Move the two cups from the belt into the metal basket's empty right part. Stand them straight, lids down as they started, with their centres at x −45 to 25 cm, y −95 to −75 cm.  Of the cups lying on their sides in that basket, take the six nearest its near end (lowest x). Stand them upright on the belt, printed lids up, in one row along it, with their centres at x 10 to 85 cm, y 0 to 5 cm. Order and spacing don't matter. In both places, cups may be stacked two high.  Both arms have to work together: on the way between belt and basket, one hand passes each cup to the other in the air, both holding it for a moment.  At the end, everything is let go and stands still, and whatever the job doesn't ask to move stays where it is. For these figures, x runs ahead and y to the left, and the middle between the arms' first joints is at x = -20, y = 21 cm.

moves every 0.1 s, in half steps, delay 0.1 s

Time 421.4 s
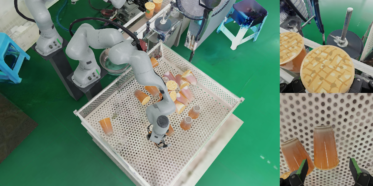C564 R519876349498600505407500464088e469747433 L516831612582554481478499402079e381733579

R517540485495498496500 L507492504499494496490
R515536486 L507490504499496496490
R515534486 L507488504499496496490
R515534486 L507488504499496496490
R516534488 L506490502499496496490
R516534488 L506490502499496496490
R516534488 L506490502
R516534488 L506490502
R516534488 L506490502499496496490
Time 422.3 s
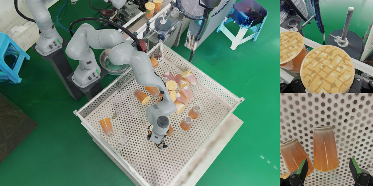C564 R519877349498600505407500464088e470749433 L517831612582554482479499402079e381733579

R514532490 L503492503
R509526490 L501494503
R506516494
R504504495
R503494499
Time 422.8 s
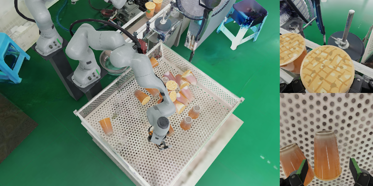C564 R521882348499600503407500463088e470753432 L517830613583553482480499402079e381733579

R501490498
R500488500
R499490502
R497490501
R497490503
R499502504 L500502500
R501514504502498501500 L500506500
R502538507 L500514500
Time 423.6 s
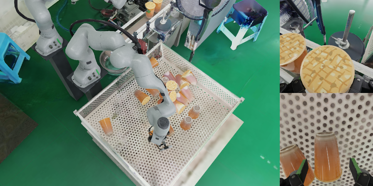C564 R521883348499600503407500463088e470755432 L517830613583552483480499402079e381734579

R506558506500494500500 L500522500
R505572504 L500524500
R506576502 L502524501
R504566499 L504516501
R505554497 L504512501
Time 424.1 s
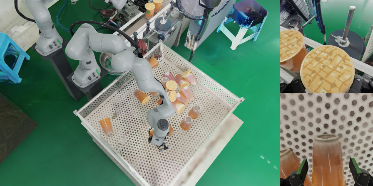C564 R521895349498600503408500461088e470762431 L517832613583552483480499402079e381734580

R506534495 L502512501500500500514
R506520495 L502512501500500500509
R507506498 L502512501500500500509
R507496498 L500512500500500500505
R506492500 L485516502
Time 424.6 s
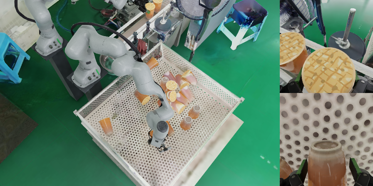C564 R521902349498600503408500460088e470769429 L518831613584551483480500402088e381734580

R504490499 L474514504
R502492501500502500460 L447502509
R502492501502502501460 L422492509
R499492502502502501460 L405472504500502506500
R499494502502502501460 L394454496500504506500
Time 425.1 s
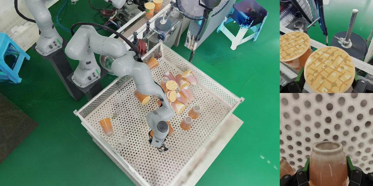C564 R522901348499600502409500460069e470769429 L514829616585550485482501402088e378731581

R499494502502502501460 L401450488498504506500
R499474502502502501460 L407440469496506505500
R499456502502502501460 L412434454496508505500
R499426502 L427448437495512503500
R499396502 L438462430493514502500
